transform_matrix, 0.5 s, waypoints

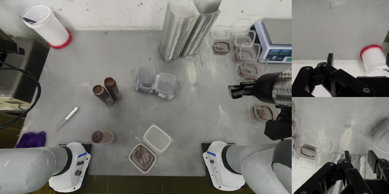R 241 -307 349, 44 -8 -89, -20 96 -19, 35. L 349 447 400, 46 1 -89, -1 100 1, 87. Camera 70 2 717, 35 0 -94, -1 -100 0
right matrix: -0.874 -0.197 0.445 0.241 -0.259 0.962 -0.083 -0.307 -0.412 -0.187 -0.892 0.349; gripper: 0.035
left matrix: -0.889 -0.006 0.458 0.349 -0.003 1.000 0.009 0.447 -0.458 0.006 -0.889 0.400; gripper: 0.087

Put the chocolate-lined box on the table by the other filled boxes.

right matrix: -0.863 -0.260 0.434 0.199 -0.335 0.936 -0.107 -0.256 -0.379 -0.238 -0.894 0.324
left gripper: 0.088
